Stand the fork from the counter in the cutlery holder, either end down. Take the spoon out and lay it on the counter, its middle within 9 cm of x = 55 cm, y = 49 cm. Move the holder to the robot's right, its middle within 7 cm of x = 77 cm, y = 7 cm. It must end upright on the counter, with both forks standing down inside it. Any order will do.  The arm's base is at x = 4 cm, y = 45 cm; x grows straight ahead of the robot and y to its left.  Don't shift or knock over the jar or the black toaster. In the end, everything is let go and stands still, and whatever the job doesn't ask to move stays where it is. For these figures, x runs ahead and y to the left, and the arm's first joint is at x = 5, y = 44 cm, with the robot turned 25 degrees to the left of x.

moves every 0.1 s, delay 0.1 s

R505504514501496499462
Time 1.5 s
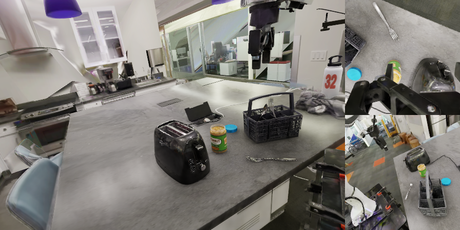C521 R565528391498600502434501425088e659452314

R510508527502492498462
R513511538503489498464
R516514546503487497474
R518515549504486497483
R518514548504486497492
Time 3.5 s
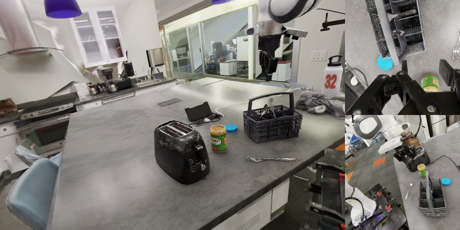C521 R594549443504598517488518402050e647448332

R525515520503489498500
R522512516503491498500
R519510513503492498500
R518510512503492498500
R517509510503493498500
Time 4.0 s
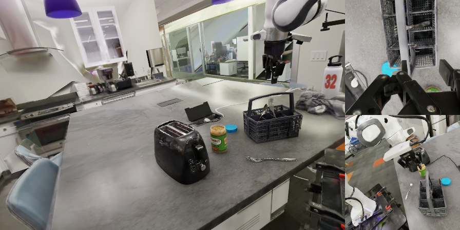C521 R602554450505598520500520402050e646448335

R516508509503494499500
R514507507502494499500
R513506506502495499500
R512505506502495499500
R512505506502495499500
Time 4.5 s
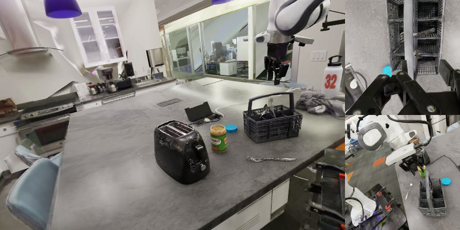C521 R606556453505598522505521402050e645448336

R511505506502496499500
R509504504502497500500
R507503502502498500500
R505502501
R505501500
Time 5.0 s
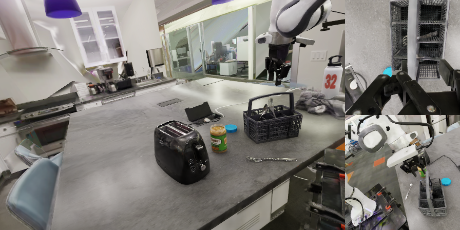C521 R608557454505597522508522403050e645448337

R505501500
R505501500
R504501500
R503500499
R501499499
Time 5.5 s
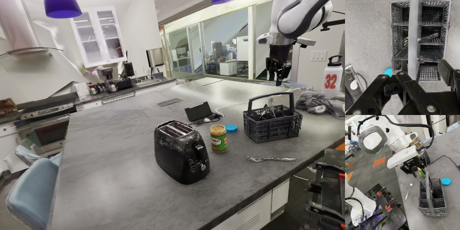C521 R609558455505597523509523403050e645448337

R500498499
R500498499
R500498499
R500498499
R500498498
hold
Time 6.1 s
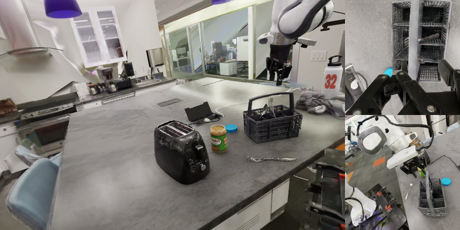C521 R609558455504597524509524403050e645448337

hold
hold
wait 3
R501515505
R501526509
R501535513
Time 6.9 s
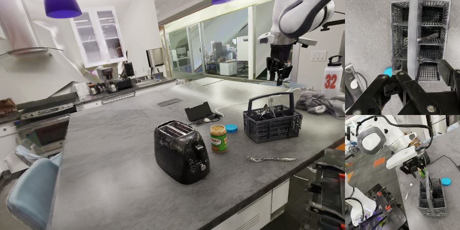C521 R610558454504597524509524403050e645448337

R499531513
R497529514
R495525514
R495522514
R495520513
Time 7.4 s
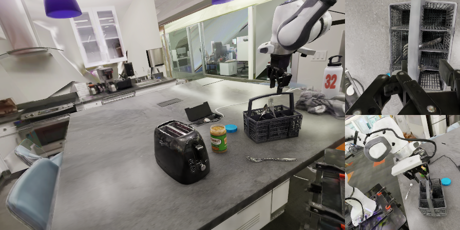C521 R611568456505597524510523403050e641449342

R495517512
R495515512
R495514512
R495513512
R495513512
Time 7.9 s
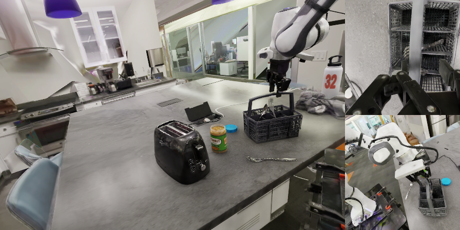C521 R611573458505597524510523403050e637449346

R495511512
R495508511
R495505510
R495503510
R495503509
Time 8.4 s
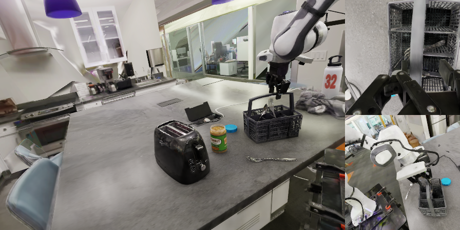C521 R611575458505597524510523403050e635450348

R495503509500501501460
R495503508500501500460
R497503506500501500460
R498502504500500499462
R499501501500500500471
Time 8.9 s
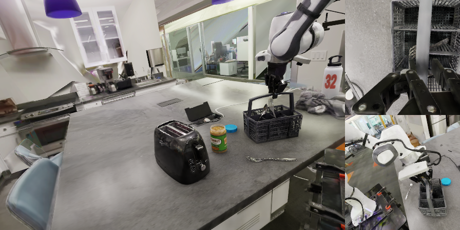C521 R610575461504597524509523403025e633450350

R500500499500500500480
R501500497500500500481
R501500497500500500481
R501500497
R501500497
R501500497
R501500497
R501500497
R501500497
R501500497
R501500497
R501500497
R501500497
R501500498
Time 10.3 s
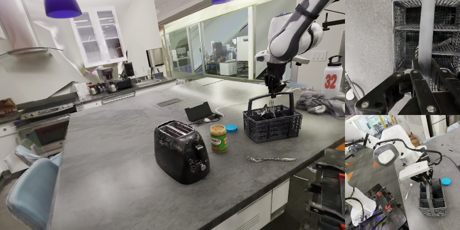C521 R610576461505597524509524403019e633450350

hold
hold
R500491500
R500482500
R504479514
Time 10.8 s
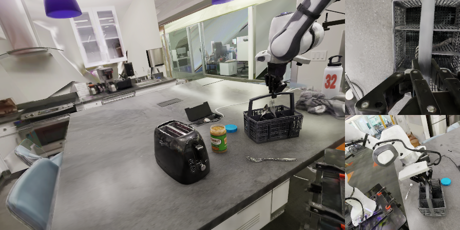C521 R610576460505597524509523403019e633450350

R508475529
R510474540
R512477551500498501490
R512482558500496500490
R512488561500494499490
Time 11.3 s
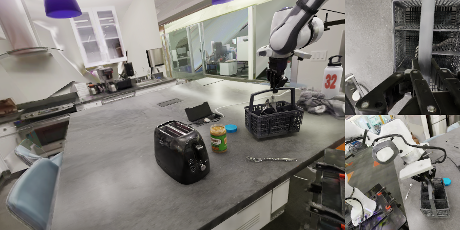C521 R614571466504597524509523403019e633451351

R512492563500493499490
R511494564500493499490
R509495563500492499490
R507495564500492500490
R505496564499491500490
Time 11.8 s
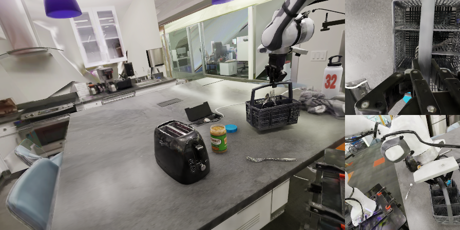C521 R621569483504597524515524404019e626455361

R504496563499492501490
R504497564500491501490
R503499565500491501490
R503500563500491502490
R502502563499491502490
